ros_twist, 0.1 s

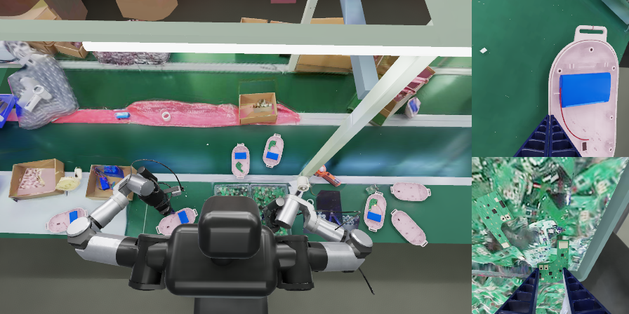R 148 -177 68, -3 17 -99, -98 -20 0, 30. L 197 263 51, -25 -40 -88, -82 -39 41, 4. Camera 5 -35 1334, 36 0 -93, 1 -100 1

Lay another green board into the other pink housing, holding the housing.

right_twist: {linear: {x: 0.008, y: 0.008, z: 0.001}, angular: {x: 0.00, y: 0.00, z: 0.00}}
right_gripper: {position: 0.024}
left_twist: {linear: {x: 0.012, y: -0.009, z: 0.004}, angular: {x: -0.01, y: -0.03, z: 0.01}}
left_gripper: {position: 0.000}
